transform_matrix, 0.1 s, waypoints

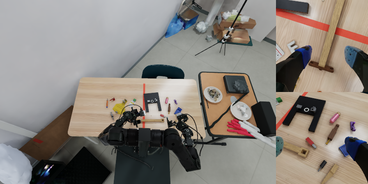R 237 -232 173, 80 37 -46, 42 -91 0, 94. L 227 36 112, 24 -43 -87, -95 -31 -10, 51. Camera -160 24 1328, 46 2 -89, 4 -100 0
right matrix: 0.423 0.416 0.805 0.237 0.192 -0.909 0.370 -0.232 0.886 -0.002 -0.464 0.173; gripper: 0.094
left matrix: 0.223 -0.946 0.235 0.227 -0.850 -0.307 -0.428 0.036 0.477 -0.104 -0.873 0.112; gripper: 0.051

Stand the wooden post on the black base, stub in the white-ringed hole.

right matrix: 0.429 0.414 0.803 0.236 0.195 -0.910 0.366 -0.233 0.882 0.000 -0.471 0.173
left matrix: 0.129 -0.986 0.102 0.232 -0.944 -0.154 -0.293 0.006 0.305 -0.059 -0.951 0.078; gripper: 0.050
